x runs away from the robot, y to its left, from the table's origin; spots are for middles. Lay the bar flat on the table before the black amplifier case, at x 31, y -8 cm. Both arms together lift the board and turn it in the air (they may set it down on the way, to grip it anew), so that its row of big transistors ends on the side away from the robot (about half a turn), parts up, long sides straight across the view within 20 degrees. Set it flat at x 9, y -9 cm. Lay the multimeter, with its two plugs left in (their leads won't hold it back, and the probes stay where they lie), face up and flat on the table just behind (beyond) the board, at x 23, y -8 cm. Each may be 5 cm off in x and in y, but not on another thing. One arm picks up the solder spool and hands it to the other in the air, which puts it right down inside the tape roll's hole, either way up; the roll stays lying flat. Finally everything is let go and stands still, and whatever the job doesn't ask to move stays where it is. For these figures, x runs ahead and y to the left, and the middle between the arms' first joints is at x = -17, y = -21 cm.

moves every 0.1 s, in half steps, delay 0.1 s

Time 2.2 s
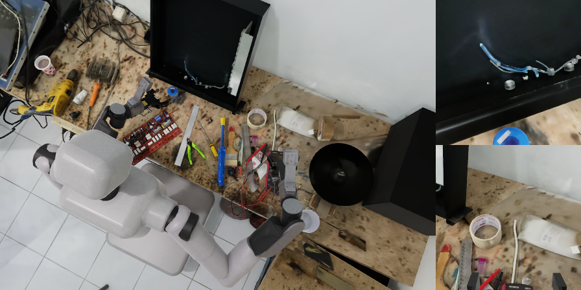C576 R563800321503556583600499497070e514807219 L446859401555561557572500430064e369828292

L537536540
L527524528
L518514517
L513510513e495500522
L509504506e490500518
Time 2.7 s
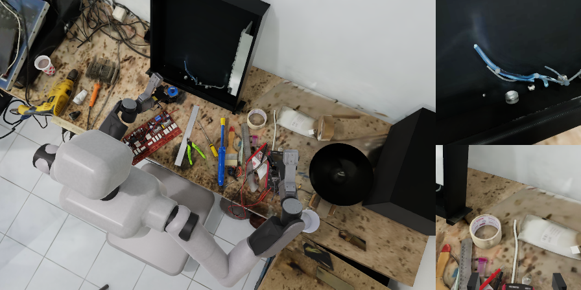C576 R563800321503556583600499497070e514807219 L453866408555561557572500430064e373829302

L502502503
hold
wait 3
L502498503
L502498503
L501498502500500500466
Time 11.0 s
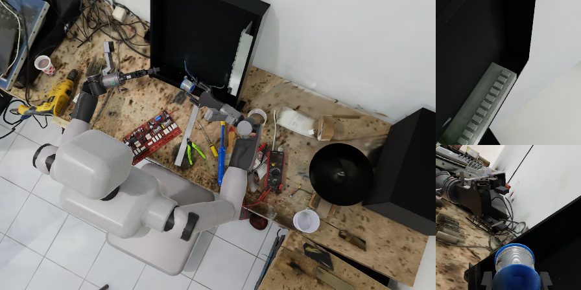C576 R480812386418501557547445569046e517816272 L443808406595471509480418446063e359825321

R598520445478484450490e596416486
R588516456480484454490e583414497
R577522465482486457490
R569514475485490462490
R563514479487488465490 Le485494502
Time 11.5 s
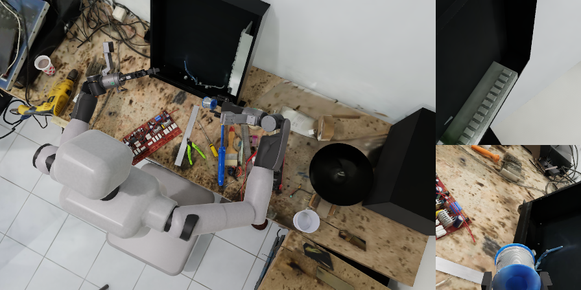C576 R501818373420544540514448584046e536797270 L443808406595471509480418446063e358824321

R560512483488488467490e547400510 Le483494504
R561512487490490469490 L502504499
R560510490491490468490
R560510493491490468490
R559510496491488468490
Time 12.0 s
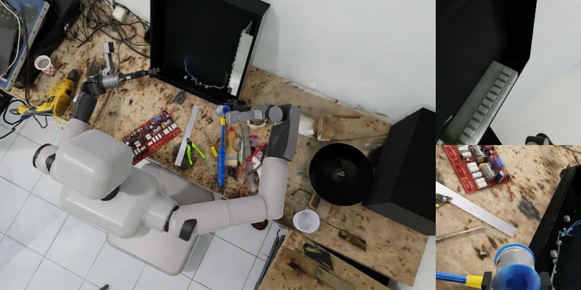C576 R514823369432568526491456589046e545776274 L443808405595471509480418446063e357824322

R568512499491486463490
R572514502492484458490
R584516508491482449490
R591522516490478443490
R591526527488476441490e465452575
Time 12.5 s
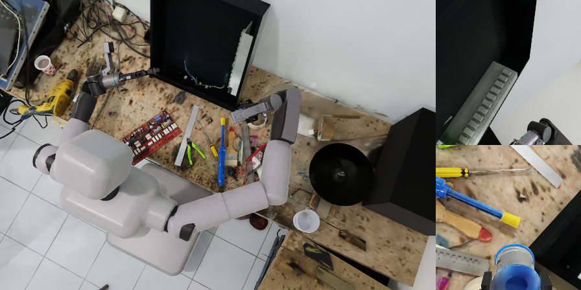C576 R532829368459591510463473589046e544760284 L443808406595471509480418446063e357824322

R588530534490478440490 Le489496502
R568538532493482452490 Le489496502
R548548527496486467490 L501504497
R526546512496494483490
R508538502497498495490e486496519
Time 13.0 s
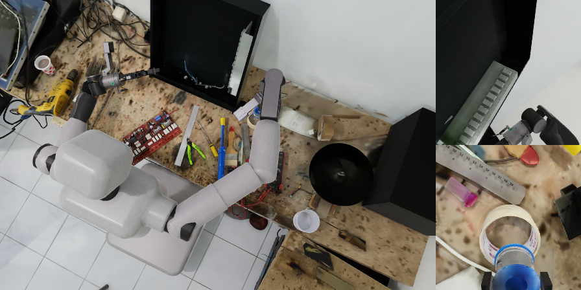C576 R549839375498600501443498582046e537755299 L443808406595471509480418446063e355823322

R506520498e492490510
R512502497
R509496499
R507498500
R506498498
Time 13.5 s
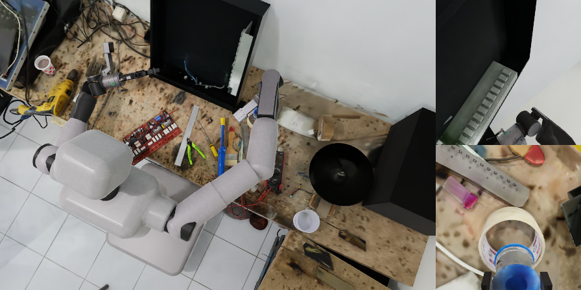C576 R549843375499600500442500582046e535755301 L443808405595471509480418446063e355823322

R506498498
R504498500
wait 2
R502510499
R499522498501500497490
R496542498
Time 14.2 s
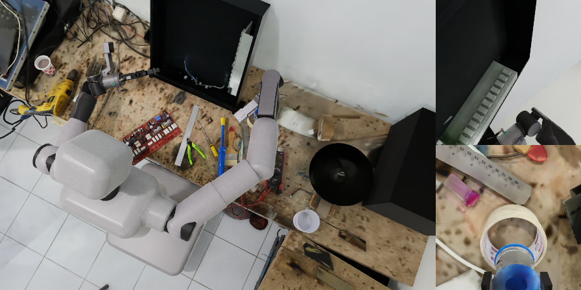C576 R550844375500600500443500582046e535756301 L443808405595471509480418446063e355823322

R493556497
R495552496
R498540497
R499528498
R497522499
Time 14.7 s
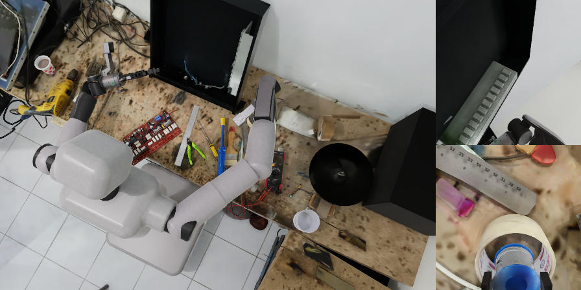C576 R550854375501600500442500582046e534760303 L443808405595471509480418446063e355823322

R497512499e494496506
R497506499e496492505
hold
R498498504
R495500503
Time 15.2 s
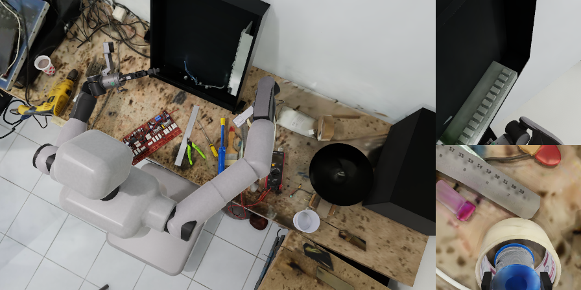C576 R550856374501600500443501582046e533760303 L443808405595471509480418446063e355823322

R497500502
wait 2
R498504501
R498506501
R500508500501500502490
R502508499
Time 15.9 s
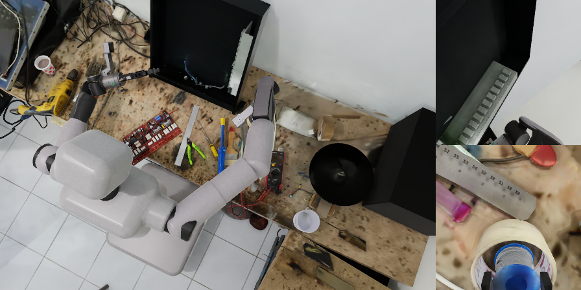C576 R549857375500600501442500582046e533760304 L443808405595471509480418446063e355823322

R503508498
R503508498
R503510498
R501510497
R501510497
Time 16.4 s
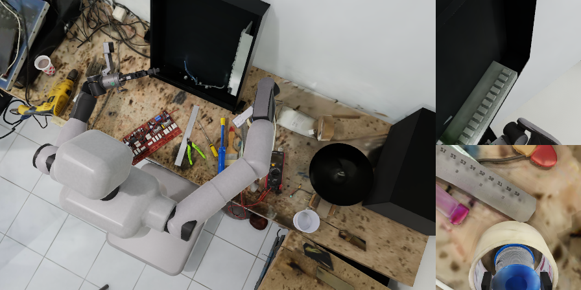C576 R549859375499600501443499582046e533761304 L443808405595471509480418446063e355823322

R502510499
R503510498
R503510498
R502510499
R502510499
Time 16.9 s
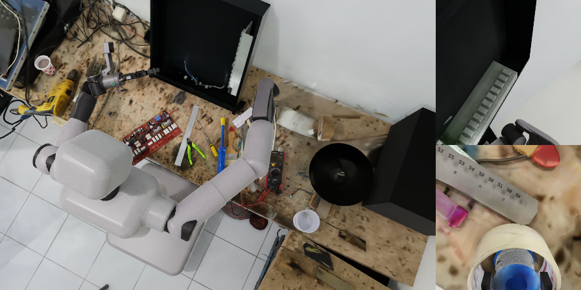C576 R549861375499600501443499582046e532762304 L443808405595471509480418446063e355823322

R501510497
R501514497
R500500500
R500500500
hold
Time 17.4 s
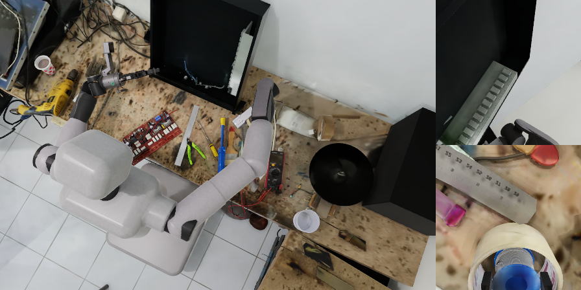C576 R549861376500600501442499582046e532763305 L443808405595471509480418446063e355823322

hold
hold
hold
R502502499500500500514
R502500499
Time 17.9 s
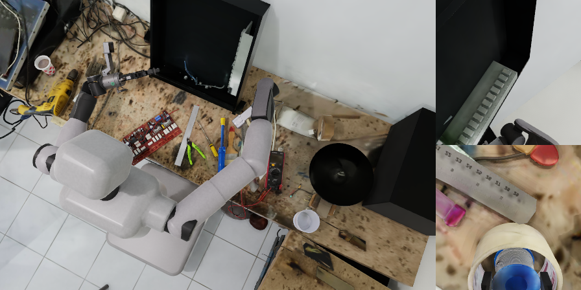C576 R549861376500600501442499582047e532763305 L443808405595471509480418446063e355823322

R500500500
R500500500500500500496
hold
hold
hold
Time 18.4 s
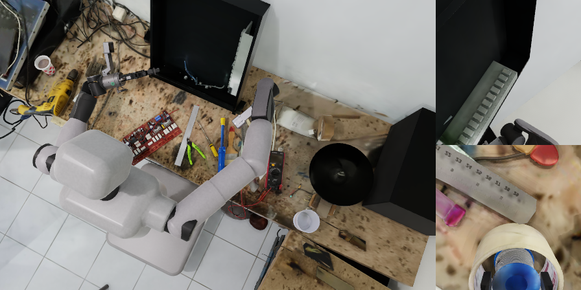C576 R549861376500600501443499582047e532763305 L443808405595471509480418446063e355823322

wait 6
R500496500
R500492500
R500484500
R500478500
R500472500503500501492
R498468501503500501492
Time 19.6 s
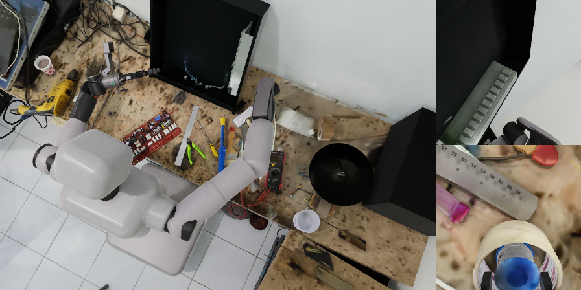C576 R549858375500600501442499582045e533761304 L443808405595471509480418446063e355823322

R501456502500500500495
R499444503
R498440504
R499440503
R499456503
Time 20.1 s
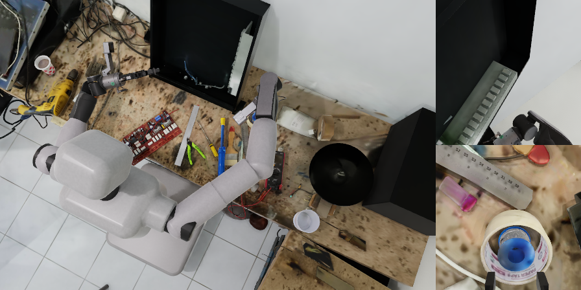C576 R549846375500600500442499582040e535755302 L443808405595471509480418446063e355823322

R499470503
R498488501
R499494503e497488502
Re497490502
hold
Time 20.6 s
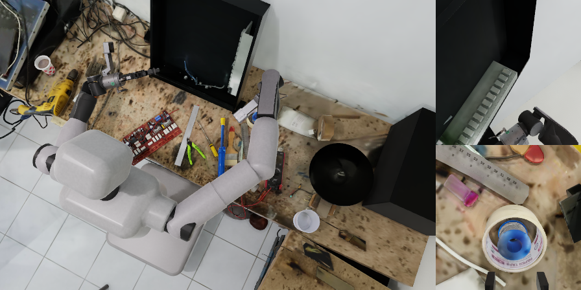C576 R549841375499600501442499582040e535752301 L443808405595471509480418446063e355823322

hold
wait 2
L502504496504498507500
L505506492509498511500
L508512483521500522500
L513520475530502536500
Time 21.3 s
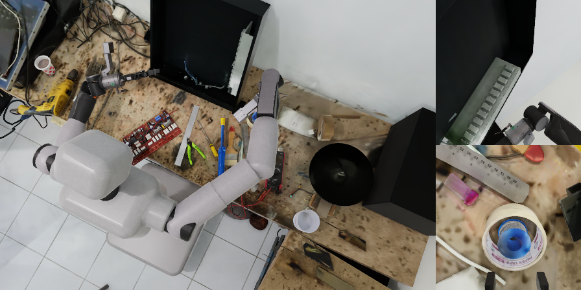C576 R549841375500600501442499582040e535751301 L444810404597477508486420442063e353823322

L516522466539506542481
L519526462545510545481
L521528458547514544487
L521526458547518544500
L522524460547522541500
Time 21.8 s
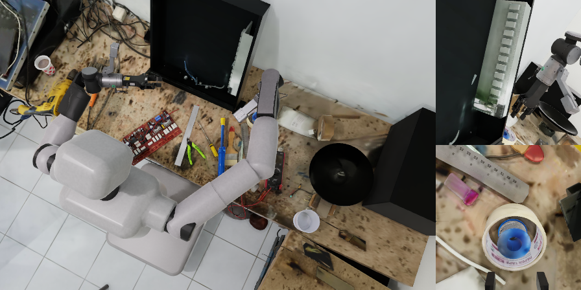C576 R549841375500600501442499582040e535751301 L448818396599514500507446416044e343816325

L520522461550526537500
L521524458549530535500
L522522460549532535500
L520522461548534534500
L520520461548536531500
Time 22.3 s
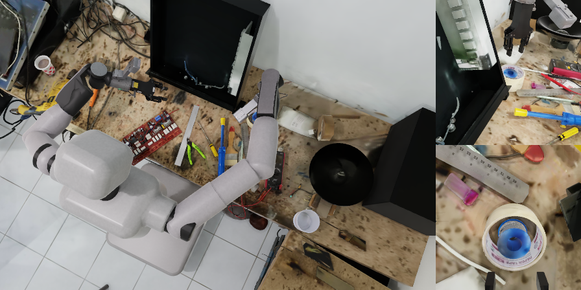C576 R549841375500600501442499582040e535751301 L453826386586550491496489401044e338807337

L522522460545540530500
L522522460544542529500
L521520463543544527500
L521520463541546526500
L524520463539548525500
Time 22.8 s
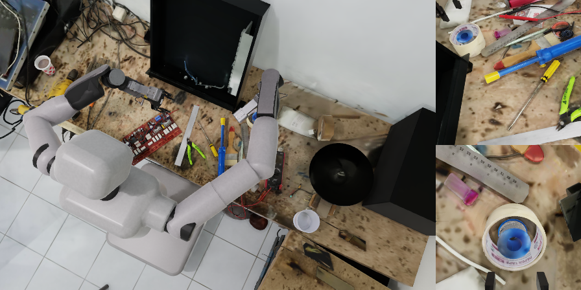C576 R549841375500600501442499582040e535751301 L457833377565575489459522412044e341798350

L525520461539548525500
L525520461539550525500e549456559
L525520461537552524500e555450560
L519522467536552527500
L521524465536550527500
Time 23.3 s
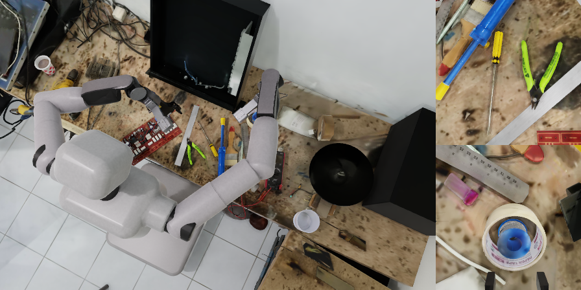C576 R549841375500600501442499582040e535751301 L462840367541591494420533450044e354790363

L523524466533552526500
L522524464532554527500e588436546
L521524470533552529500e598414546
L519524474534552531500
L518526477529548527500
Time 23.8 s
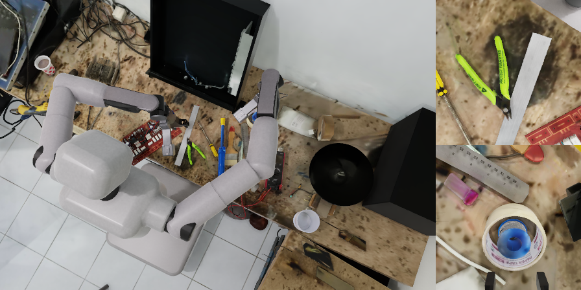C576 R549841375500600501442499582040e535751301 L466847358517598508402517500044e375778373

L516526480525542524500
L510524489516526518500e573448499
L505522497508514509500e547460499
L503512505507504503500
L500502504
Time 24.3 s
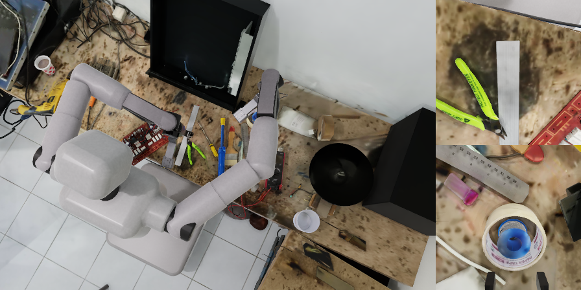C576 R549841375500600501442499582040e535751301 L469854353506598519404501527044e393766374

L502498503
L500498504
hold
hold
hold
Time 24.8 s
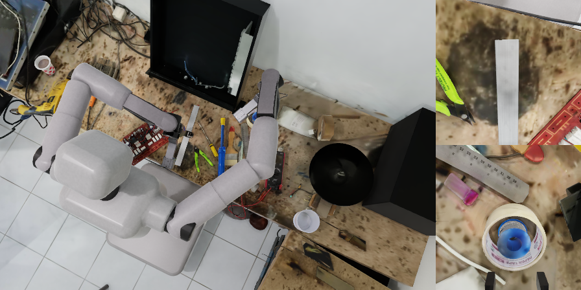C576 R549841375500600501442499582040e535751301 L469854354506598520404500527044e394765374

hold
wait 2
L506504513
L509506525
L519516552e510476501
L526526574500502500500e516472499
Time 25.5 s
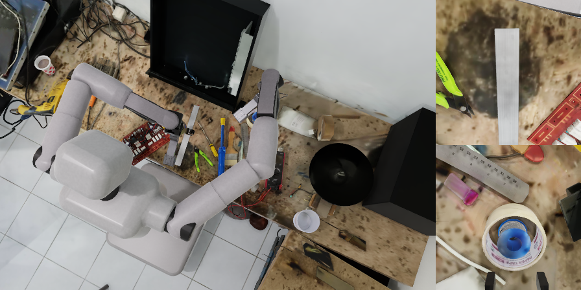C576 R549841375500600501442499582040e535751301 L470855357506598520404500527044e395765374

L519540571
L510556541
L502556511
L500548500e517506494
L500534496e517496496
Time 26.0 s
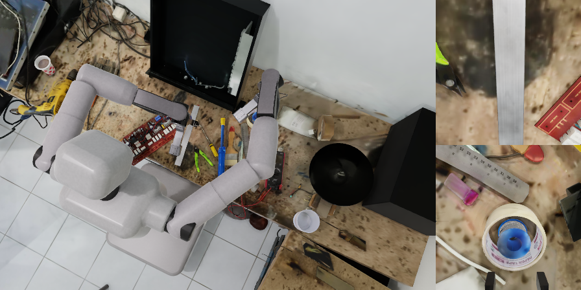C576 R549841375500600501442499582040e535751301 L474866369506598521404500528044e398765373

L498522501
L500510500
L501504497
hold
hold
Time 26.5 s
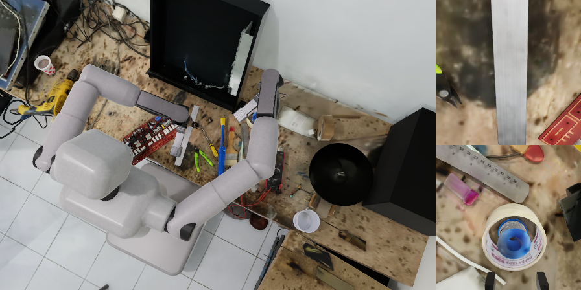C576 R549841375500600501442499582040e535751301 L474869369506598521404499528044e401765372

L501506497
L501508497
L499510498
L500510500
L500510500
L500510500
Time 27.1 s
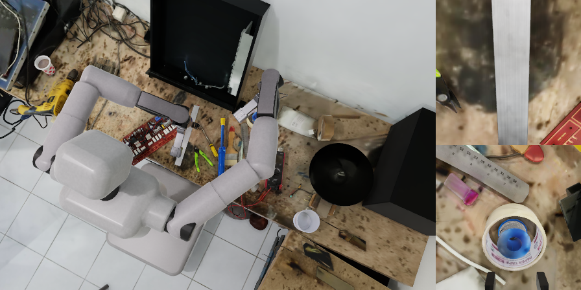C576 R549841375500600501442499582040e535751301 L474871369506598521404500528044e401766372

L499510498
L499510498
L498512497e508498497
L500500500
L500500500
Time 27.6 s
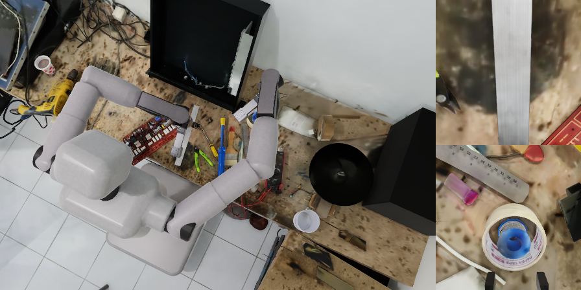C576 R549841375500600501442499582040e535751301 L474872369506598521404500528043e401767372

hold
hold
L501498497500500500466
L501498497500500500466
L499498498500500500478
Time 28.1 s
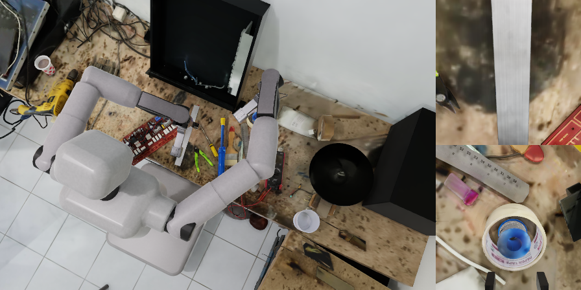C576 R549841375500600501442499582040e535751301 L474872369506598521404500528029e401767372

L500498500500500500484
L501500502500500500484
L501500502502500499484
hold
hold
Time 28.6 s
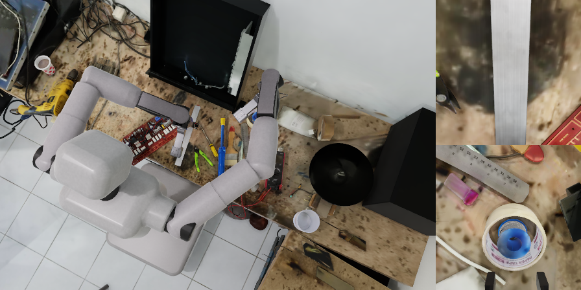C576 R549841375500600501442499582040e535751301 L474872369506598521404500528026e401767372

hold
hold
L498488501
L498478501
L501454502
L501434502498502501490
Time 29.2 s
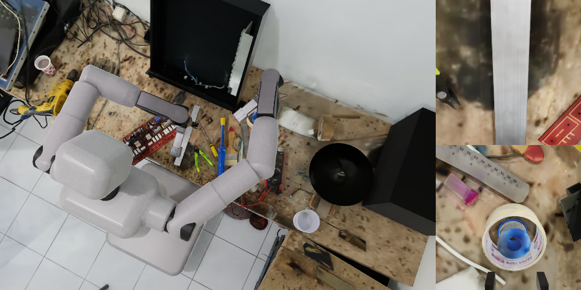C576 R549841375500600501442499582040e535751301 L474869369506598521404499528026e400764372

L498422511498520501490
L494422520497534502490e477428508
L489442531497544502490e477436505
L484464539498550504490
L476482537498554504490
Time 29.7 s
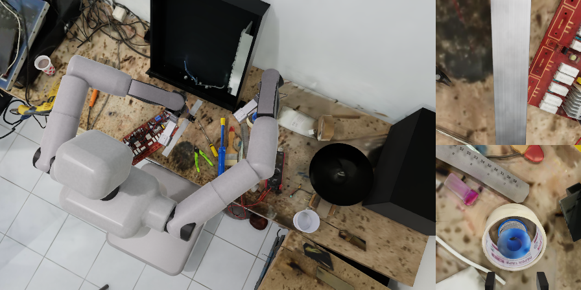C576 R549841375500600501442499582040e535751301 L472853372509598515416499554026e395752374

L480488539497554502490
L479494537498552504490
L480496536498550501490
L482498528497544499490
L485498524497536499490
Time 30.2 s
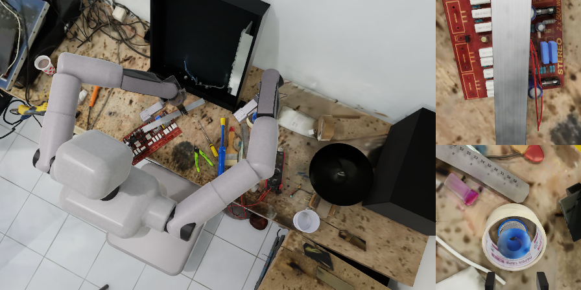C576 R549841375500600501442499582040e535751301 L467851381513599508453499588026e389749375

L489500516497532499490
L491502515497528499490
L492502514497526499490
L492502514499526498490e503478498
L491504515499526498490e510466496
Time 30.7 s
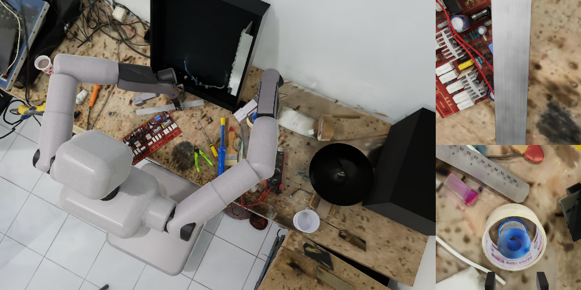C576 R549841375500600501442499582039e535751301 L465851385515599502480501598026e386751375

L487502520502528499490
L488504522501530497490
L487506520501532497490
L484512527501542497490
L483518530501550494490
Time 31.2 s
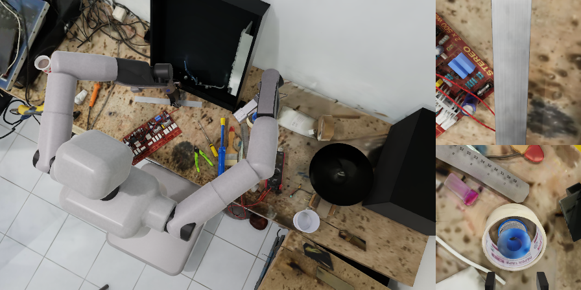C576 R549841375500600501442499582039e535751301 L462852389518598496511502599026e387746375

L480542532502544496490
L481562526502538496490
L488570510499524498490e500560507
L492566503498508501490e497564507
L503548493
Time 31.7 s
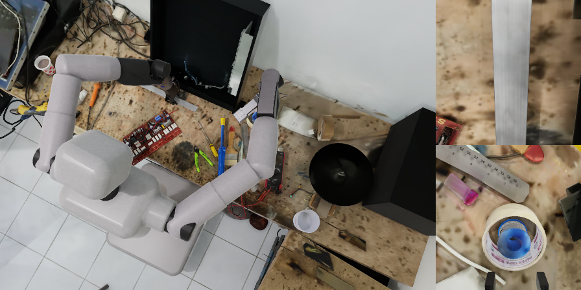C576 R549841375500600501442499582039e535751301 L459864396519598492542499591026e389751375

L501534494
L503522498
L503518498
L503510498e494518502
L502506499e491514501
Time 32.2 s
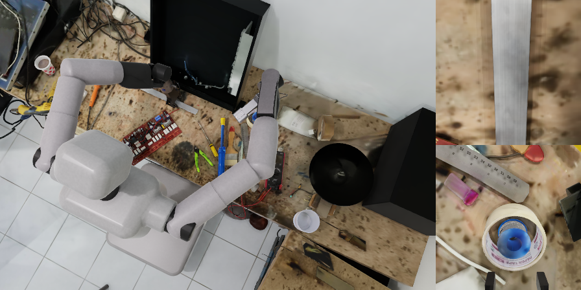C576 R549841375500600501442499582039e535751301 L459871395519598491542500591026e390758375

L502502496
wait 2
L502504499
L502508499
L502510499
L502510499
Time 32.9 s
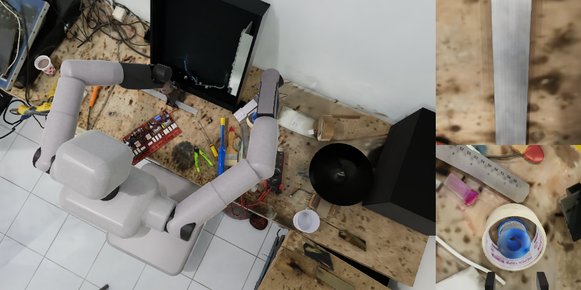C576 R549841375500600501442499582039e535751301 L459872395519598491542500591026e389760375

L502510499
L500500500
L500500500
hold
hold
L500500500500500500514
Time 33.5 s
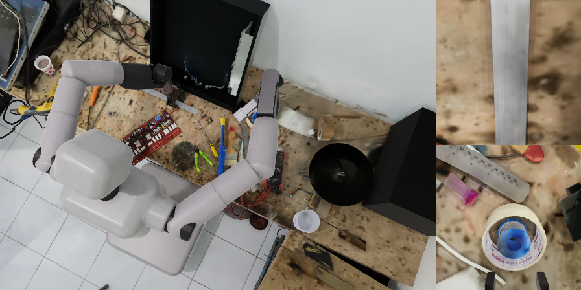C576 R549841375500600501442499582039e535751301 L459872395520598491542500591026e389760375

L500498500500500500512
L500498500500500500509
hold
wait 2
L500486500
L500472500
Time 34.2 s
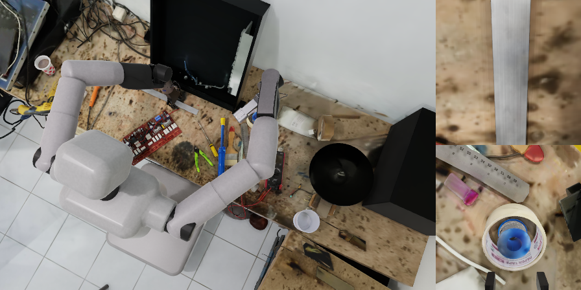C576 R549841375500600501442499582039e535751301 L459872395519598491542500591036e389759375

R490504488 L498440497499502498500
R479506475499500503500 L497414492499504498500
R458508453496500505478e521472465 L499426487498510497508
R440510439496500505478e524470456 L496450479496514493508
R417512429494498506486 L489474471494516494505
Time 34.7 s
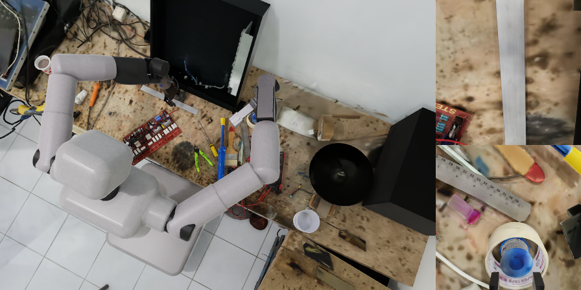C576 R543843369498600500443499582026e538748296 L458857393520597488547501588041e384751376

R403512429495498508500 L486482471494516494500
R392514434495498508500 L488490470492516495500
R386514440494498506500 L487494473492516495500
R381512448494498506500 L488496474495516496500
R378512454495498508500 L487496475497514495500
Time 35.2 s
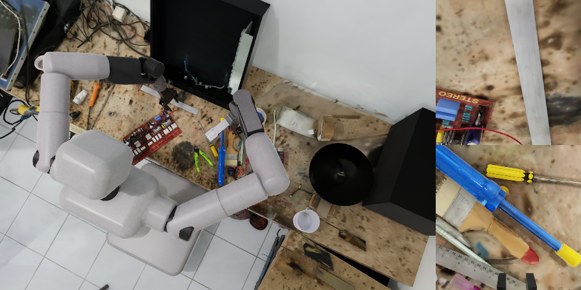C576 R517846353493600496443499582018e542745288 L456854385523595480560503580043e379748375

R375512461495498508500 L488496474496514493500
R373512465494496506500 L489498476494514494500
R373512467494496506500 L489500476495512496500
R370512471496496505500 L489500479495512496500
R371512476496496505500 L489500479495512496500
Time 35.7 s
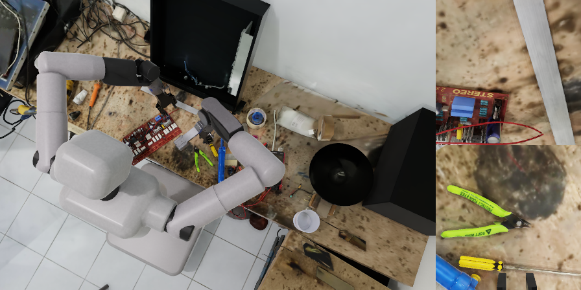C576 R486849345487599492443499582018e538745295 L453853379525593473569503572043e376747375

R369512477496496505500 L490500480497510495500
R371512480496498505500e458538560 L490502478497510495500
R368512479496496505500e450546560 L491502482497510495500
R365514482494496506500 L491502482497510495500
R365514486494498506500 L491504482495508496500
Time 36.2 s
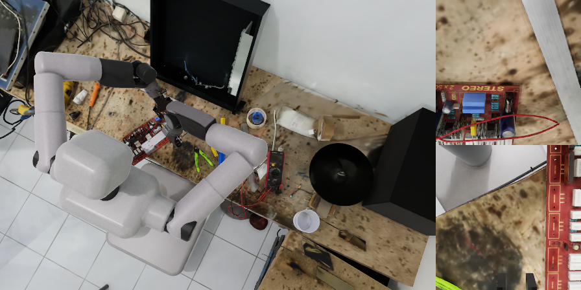C576 R454852341484598489442500582018e527752310 L452853374526591468576501565043e373748375

R379514492496498505500 L491504482495508496500
R390514492 L492506484498508497500
R417512496499500503500 L493506485499506498500e502496499
R436512496e464540518 L495508489e504496500
R463516498499500503500e479538508 L497510495499502498500
